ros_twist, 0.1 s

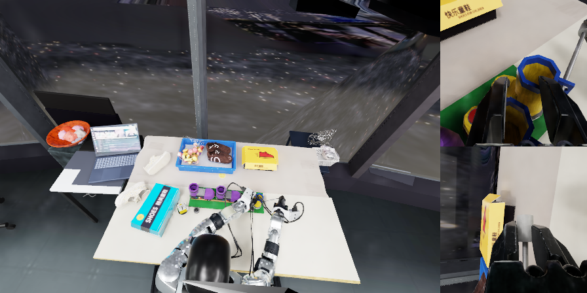R 434 -320 95, 89 -33 -32, -37 -12 -92, 14. L 421 -174 109, 70 -59 -39, -64 -77 2, 27. Camera -85 -15 1019, 67 5 -74, 11 -99 3

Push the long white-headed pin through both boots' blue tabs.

right_twist: {linear: {x: -0.008, y: -0.002, z: 0.015}, angular: {x: 0.00, y: 0.00, z: 0.00}}
right_gripper: {position: 0.000}
left_twist: {linear: {x: 0.000, y: 0.000, z: 0.000}, angular: {x: 0.00, y: 0.00, z: 0.00}}
left_gripper: {position: 0.028}
